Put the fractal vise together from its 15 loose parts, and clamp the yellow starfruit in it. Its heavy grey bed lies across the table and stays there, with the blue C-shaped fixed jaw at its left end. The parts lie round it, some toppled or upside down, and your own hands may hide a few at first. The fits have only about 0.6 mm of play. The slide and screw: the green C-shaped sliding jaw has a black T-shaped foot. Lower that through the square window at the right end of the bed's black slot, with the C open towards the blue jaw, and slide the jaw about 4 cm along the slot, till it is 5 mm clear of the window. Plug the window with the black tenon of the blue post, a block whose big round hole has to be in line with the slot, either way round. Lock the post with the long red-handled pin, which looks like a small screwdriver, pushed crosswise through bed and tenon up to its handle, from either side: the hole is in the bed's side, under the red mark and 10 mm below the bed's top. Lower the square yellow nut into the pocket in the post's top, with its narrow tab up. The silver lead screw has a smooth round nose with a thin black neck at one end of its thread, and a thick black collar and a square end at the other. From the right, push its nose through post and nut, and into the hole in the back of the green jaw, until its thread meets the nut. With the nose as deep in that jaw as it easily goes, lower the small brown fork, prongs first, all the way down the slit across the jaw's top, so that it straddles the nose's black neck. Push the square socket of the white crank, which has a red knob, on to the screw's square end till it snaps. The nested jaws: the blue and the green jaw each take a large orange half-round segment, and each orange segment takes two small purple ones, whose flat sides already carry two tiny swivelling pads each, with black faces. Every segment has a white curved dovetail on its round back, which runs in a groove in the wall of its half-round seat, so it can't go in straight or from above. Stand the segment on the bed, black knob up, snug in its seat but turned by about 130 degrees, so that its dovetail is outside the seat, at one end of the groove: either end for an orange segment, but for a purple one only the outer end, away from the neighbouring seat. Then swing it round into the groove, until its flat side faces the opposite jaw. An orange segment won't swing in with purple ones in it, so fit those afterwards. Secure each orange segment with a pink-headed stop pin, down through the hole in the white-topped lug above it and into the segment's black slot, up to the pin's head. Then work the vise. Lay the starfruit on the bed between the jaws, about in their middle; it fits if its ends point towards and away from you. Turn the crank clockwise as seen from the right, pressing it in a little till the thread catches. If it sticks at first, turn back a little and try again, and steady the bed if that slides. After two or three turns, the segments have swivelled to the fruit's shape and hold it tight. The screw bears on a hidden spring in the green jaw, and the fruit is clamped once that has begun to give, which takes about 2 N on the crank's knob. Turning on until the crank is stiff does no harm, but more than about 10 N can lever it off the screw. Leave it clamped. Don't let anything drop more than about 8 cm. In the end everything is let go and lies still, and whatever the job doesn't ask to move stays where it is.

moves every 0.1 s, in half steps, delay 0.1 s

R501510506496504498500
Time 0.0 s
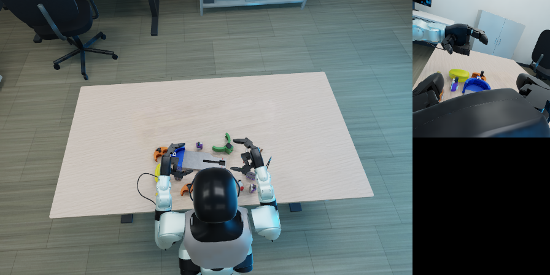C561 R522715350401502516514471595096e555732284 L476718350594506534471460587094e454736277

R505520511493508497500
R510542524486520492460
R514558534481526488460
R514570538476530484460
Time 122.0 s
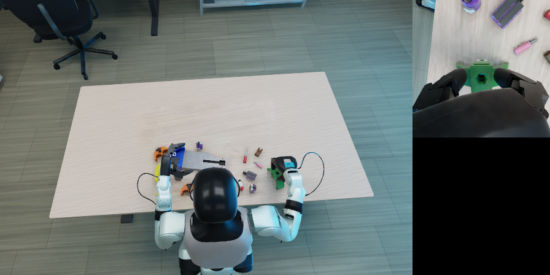C561 R573752342486599494471502596036e568726282 L476718350594506534471460587094e454736277

R501494502
R501494502
R499496503
hold
hold
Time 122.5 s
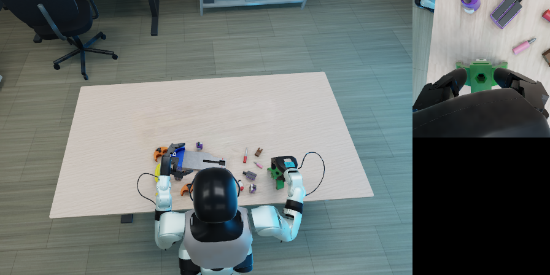C561 R573751343486599495471501596036e568726282 L476718350594506534471460587094e454736277

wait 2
R499494498501500494500
R499488498502500492500
R496484498506500480512
R495486496506500472512
R492490495510500463510
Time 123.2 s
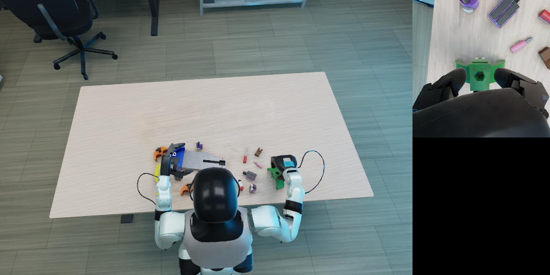C561 R573749343492600498470500596038e568726281 L476718350594506534471460587094e454736277

R492494495511498460508
R492498495512500459506
R492500498512500459505
R491504496513500457505
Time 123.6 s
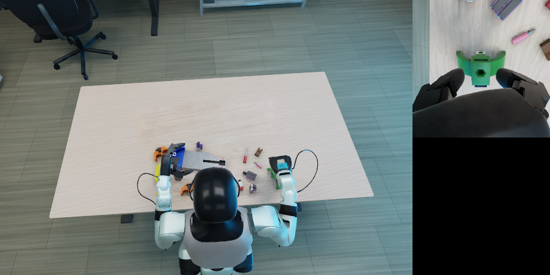C561 R571747342513599505470500595042e565728277 L476718350594506534471460587094e454736277

R491508496513498457505
R493512497512498462505
R493516500509498469500
R494516499508498474500
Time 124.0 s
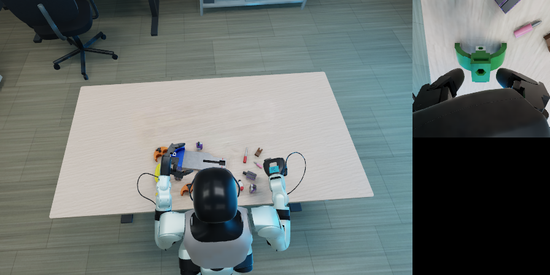C561 R570748342535593512469499595043e561729274 L476718350594506534471460587094e454736277

R493518497506498480500
R495520496504500483500e503496489
R494518499503500489500e512494493
R494512499500500493500
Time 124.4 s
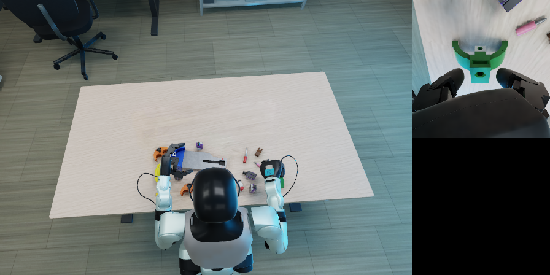C561 R570750342545588516469499595043e559730272 L476718350594506534471460587094e454736277

R493508497
R498506497
R500504496
R500504496
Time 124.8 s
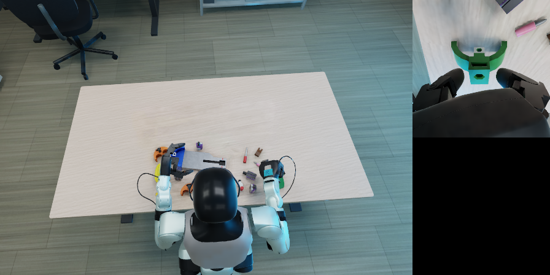C561 R570751342546587516469498595043e561729272 L476718350594506534471460587094e454736277

R499504498
hold
hold
hold
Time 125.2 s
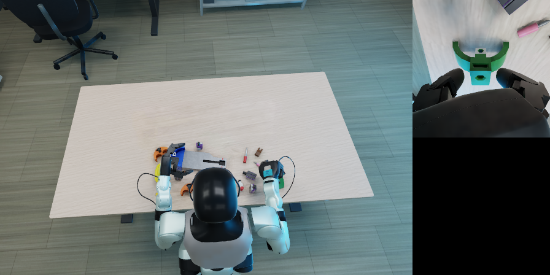C561 R570752342547587516469500595043e561729272 L476718350594506534471460587094e454736277

hold
R503506501
R506510501
R510516501
R511518503e518492503
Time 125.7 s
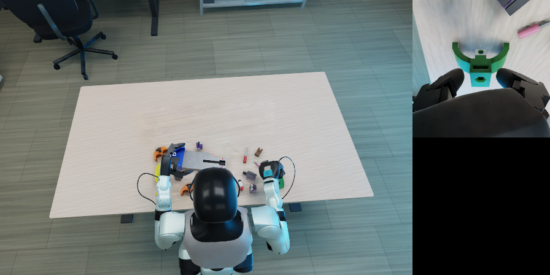C561 R570753342547587516468500595043e561729272 L476718350594506534471460587094e454736277

R511516503e523490502
R508512502
R504516500
R507516500
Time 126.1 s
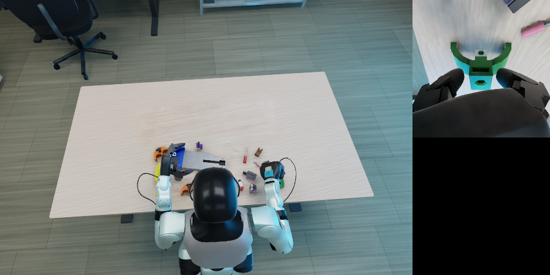C561 R572755342548586516469500595043e563728272 L476718350594506534471460587094e454736277

R507514500
R506510501e519490505
R504506502e523488507
R502504503499498503460
